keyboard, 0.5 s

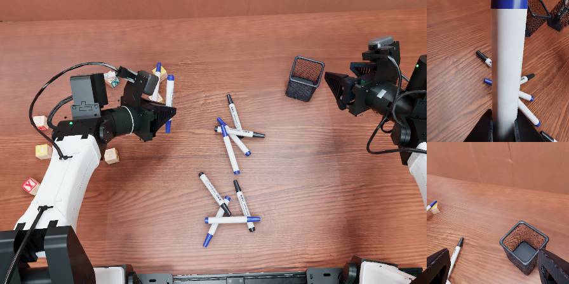R 246 643 384, -50 44 75, 87 21 45, 65. L -121 709 338, 71 55 44, 69 -41 -60, 14. Camera 896, -3 94 35, 100 3 0

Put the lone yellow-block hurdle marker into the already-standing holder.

R> a91 r7 s22 k5 q18 j5 L> d127 r5 i14 e12 l14 x14
